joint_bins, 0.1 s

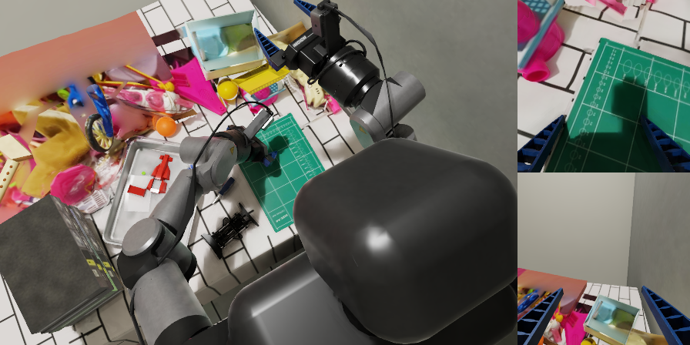R joints -15 -19 -1 -139 168 -58 100, 502 -176 409, 97 21 -9, 21 -98 -1, 101. L joints -58 18 -64 -59 -102 -39 -57, 421 -95 14, 16 -59 -79, -95 -32 5, 99. Camera 97 95 1004, 24 -13 -96, -49 -87 0

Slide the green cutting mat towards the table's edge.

128 128 128 128 128 128 128 255 130 131 126 121 124 129 122 247
